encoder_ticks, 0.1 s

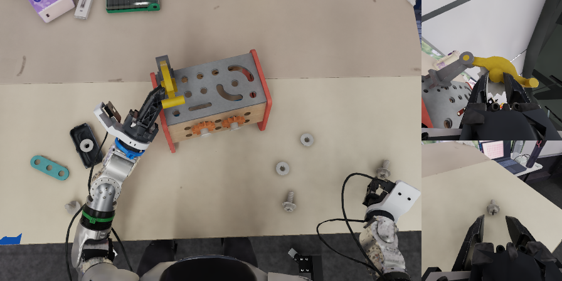R joints 44 -76 -10 -8 89 -10 -21, 204 -423 47, 72 -44 -53, -52 -85 0, 38. L joints -25 29 -5 -16 -102 13 -6, 355 75 262, 72 -53 44, -59 -15 79, 26. Camera 103 -6 847, 26 -1 -97, -2 -100 1
2552,1179,1939,1953,3064,1935,1813,38,1766,2379,1989,1860,892,2199,1983,26

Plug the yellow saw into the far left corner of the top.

2552,1179,1939,1953,3064,1935,1813,39,1769,2378,1984,1855,898,2199,1980,0
